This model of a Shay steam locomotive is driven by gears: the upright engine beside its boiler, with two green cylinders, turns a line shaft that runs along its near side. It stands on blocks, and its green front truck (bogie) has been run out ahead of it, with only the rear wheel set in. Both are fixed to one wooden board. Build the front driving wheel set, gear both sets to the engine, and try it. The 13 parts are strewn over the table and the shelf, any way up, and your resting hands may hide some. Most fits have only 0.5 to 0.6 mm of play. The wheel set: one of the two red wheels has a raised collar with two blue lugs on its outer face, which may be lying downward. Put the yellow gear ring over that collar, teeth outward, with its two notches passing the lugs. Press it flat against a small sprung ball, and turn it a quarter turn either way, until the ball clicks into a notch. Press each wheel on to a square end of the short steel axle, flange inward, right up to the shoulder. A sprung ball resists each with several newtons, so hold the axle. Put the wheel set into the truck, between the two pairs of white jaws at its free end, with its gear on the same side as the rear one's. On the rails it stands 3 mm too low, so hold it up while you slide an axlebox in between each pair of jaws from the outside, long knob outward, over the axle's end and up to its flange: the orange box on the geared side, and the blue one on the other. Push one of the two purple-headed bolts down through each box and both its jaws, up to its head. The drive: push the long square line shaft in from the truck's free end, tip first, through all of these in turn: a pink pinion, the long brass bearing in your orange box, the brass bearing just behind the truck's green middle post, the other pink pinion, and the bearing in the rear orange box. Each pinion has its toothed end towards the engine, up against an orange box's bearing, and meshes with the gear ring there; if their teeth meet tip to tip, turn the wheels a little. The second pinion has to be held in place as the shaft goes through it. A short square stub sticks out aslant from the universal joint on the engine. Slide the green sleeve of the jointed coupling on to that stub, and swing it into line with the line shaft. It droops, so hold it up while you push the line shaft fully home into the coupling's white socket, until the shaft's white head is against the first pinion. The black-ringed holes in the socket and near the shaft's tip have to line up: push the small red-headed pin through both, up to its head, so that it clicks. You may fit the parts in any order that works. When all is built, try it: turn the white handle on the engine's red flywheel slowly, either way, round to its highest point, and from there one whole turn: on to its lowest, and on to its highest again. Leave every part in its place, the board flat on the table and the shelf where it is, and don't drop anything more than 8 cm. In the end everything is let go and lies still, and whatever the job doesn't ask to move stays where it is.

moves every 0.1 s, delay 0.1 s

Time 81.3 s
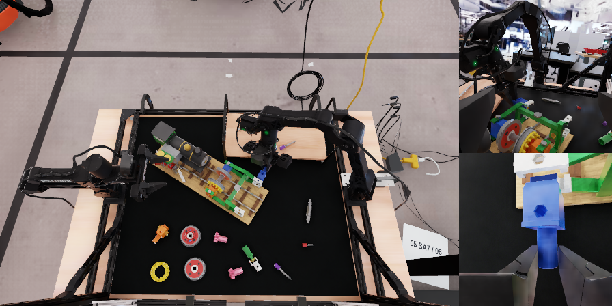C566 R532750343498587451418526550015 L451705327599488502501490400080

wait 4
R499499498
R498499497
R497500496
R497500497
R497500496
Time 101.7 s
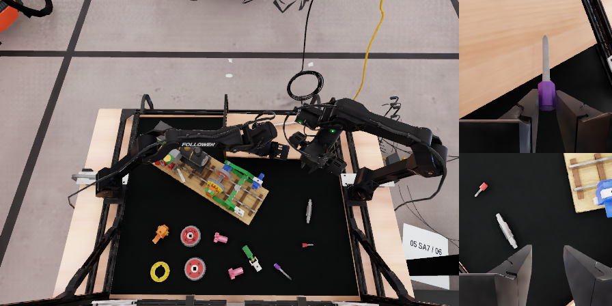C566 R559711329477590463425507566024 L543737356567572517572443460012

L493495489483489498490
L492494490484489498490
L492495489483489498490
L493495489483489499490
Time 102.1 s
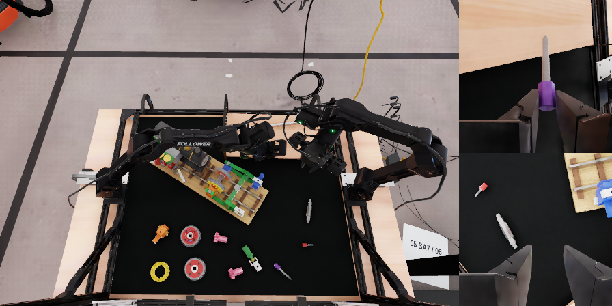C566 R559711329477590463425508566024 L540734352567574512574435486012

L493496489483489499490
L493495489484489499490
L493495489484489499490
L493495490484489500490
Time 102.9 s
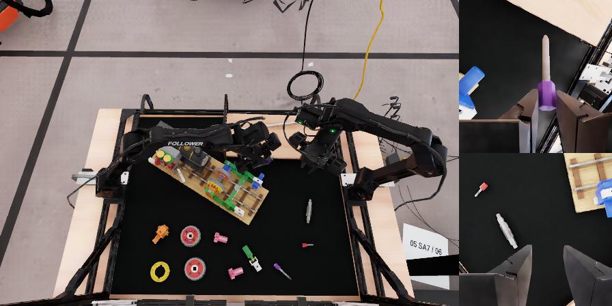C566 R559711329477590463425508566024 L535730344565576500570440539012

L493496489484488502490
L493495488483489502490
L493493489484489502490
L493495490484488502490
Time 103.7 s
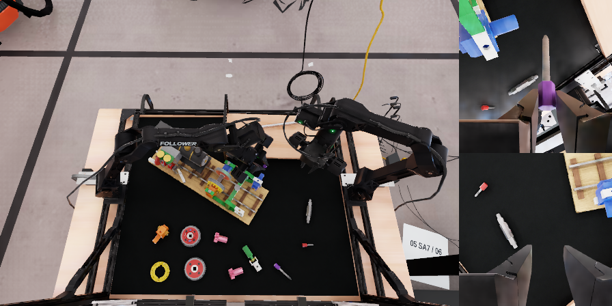C566 R559711329477590463425508566024 L530726337562578490556464575012

L496497493491493502490
L496498494491494502490
L496497495491493502490
L496497496493494501490
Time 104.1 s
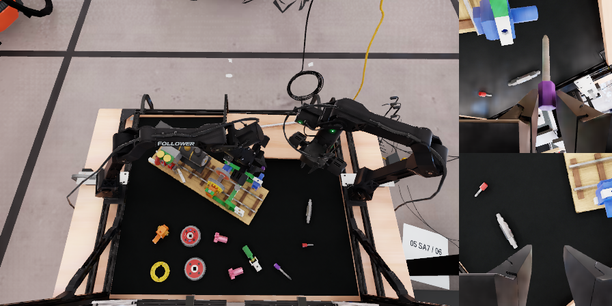C566 R559711329477590463425508566024 L528725335561578488550474583012

L497497495494495501490
L497499495494496502490
L498499495494496502490
L498498496493495501490
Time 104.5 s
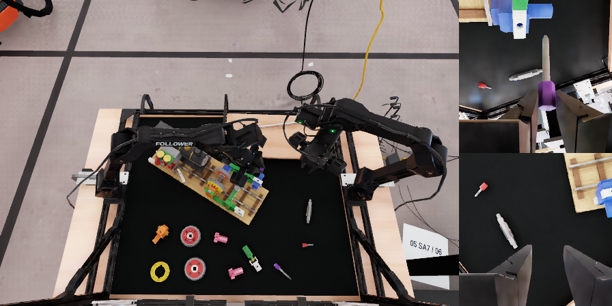C566 R559711329477590463425508566024 L527724333560578485544482588012

L497498496493495501490
L498498497496497501490
L499500498497497501490
L498502498496497501490
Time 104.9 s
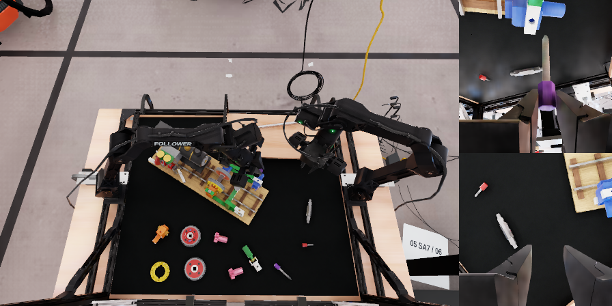C566 R559711329477590463425508566024 L526723332560578483539490591012

L498503496495496501490
L498503496495496501490
L498502496495496502490
L497503496495496502490
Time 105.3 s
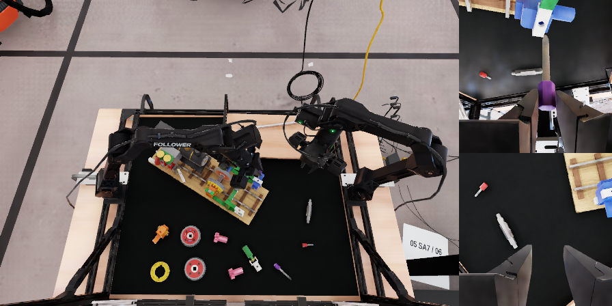C566 R559711329477590463425508566024 L525724331560578482534496594012

L498501498497498501490
hold
hold
hold
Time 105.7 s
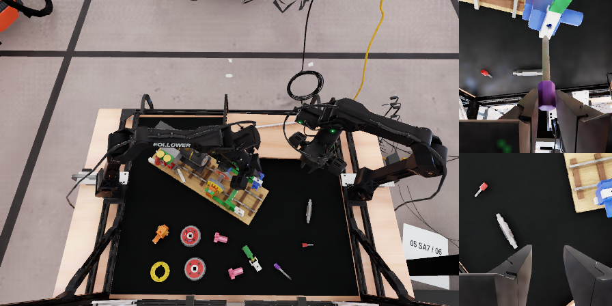C566 R559711329477590463425508566024 L525725330559578481532500595012

hold
L501504500
L502505502
L502506502500499500490
L502505502
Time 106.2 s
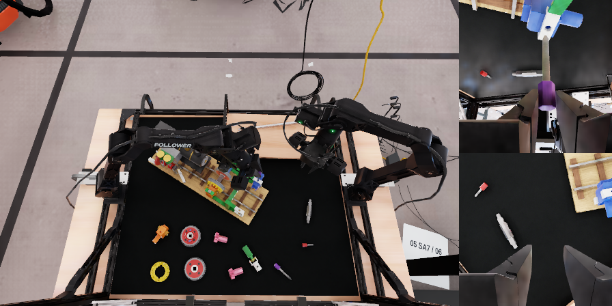C566 R559711329477590463425508566024 L525726331559578481531499595012

L502503502
L501504501
L500504500
L500505500
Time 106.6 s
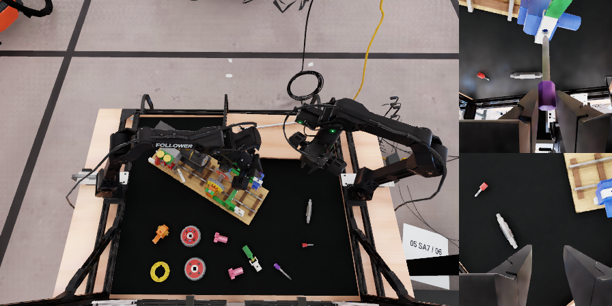C566 R559711329477590463425508566024 L526728331559578481531499595012

L500505501
L500506500
L500504500
L499505500
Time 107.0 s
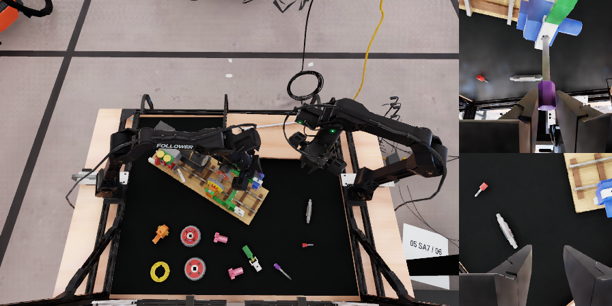C566 R559711329477590463425508566024 L526730331559578481531499595012

L500505500
L501505500
L500505500
L500503500
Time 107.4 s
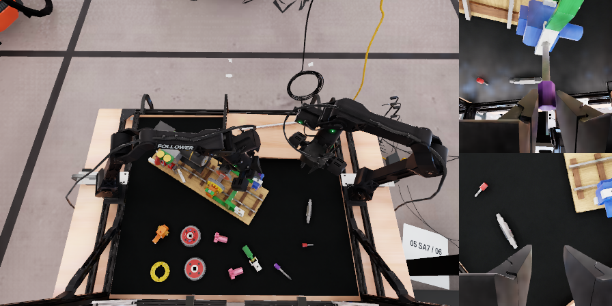C566 R559711329477590463425508566024 L526731331559578481531499595012

L500502500
hold
hold
hold
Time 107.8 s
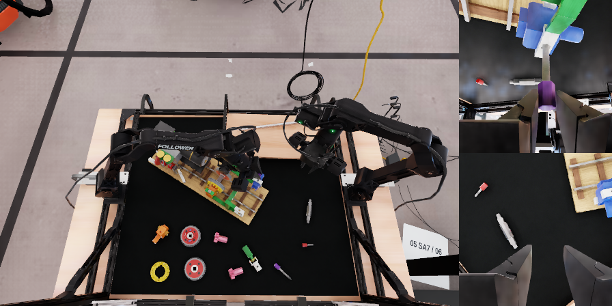C566 R559711329477590463425508566024 L525732331559578481531499595012

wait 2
L500504500501499500505
L500508500
L500509500
L501508500
L500508500
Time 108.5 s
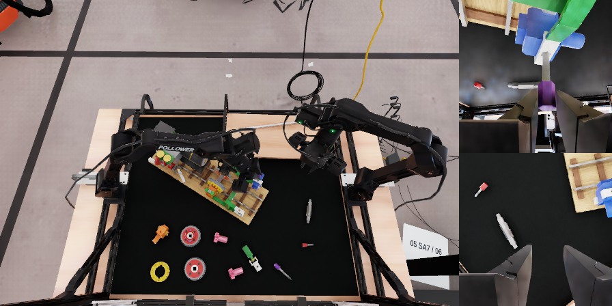C566 R559711329477590463425508566024 L526735331559579483530498595012

L500508500
L500505500
L500504500
L500504501
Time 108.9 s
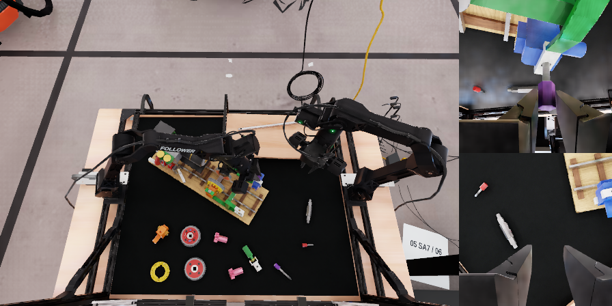C566 R559711329477590463425508566024 L526737331559579483530498595012

L501506500
L500503500
L500503500
L500503500
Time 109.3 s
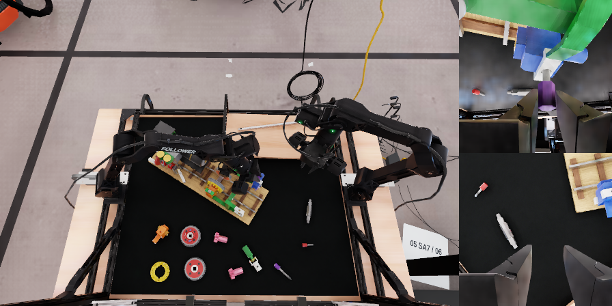C566 R559711329477590463425508566024 L526739331559579483530498595012

L500505500
L500504500
L500503500
L500504500
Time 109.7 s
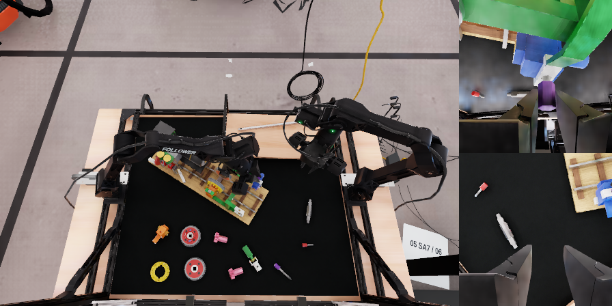C566 R559711329477590463425508566024 L526740331559579483530498595012

L501505499
L500505500
L499504500
L499502500
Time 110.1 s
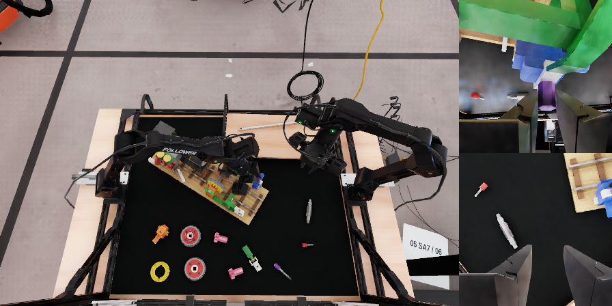C566 R559711329477590463425508566024 L526742331560578483530498595012

L499502499
L500501500
L500500500
hold
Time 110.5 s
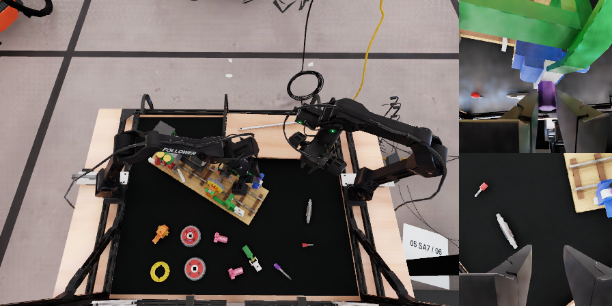C566 R559711329477590463425508566024 L526742331560578482530498595012

hold
hold
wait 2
L500501500500500500514
L501499501500500500509
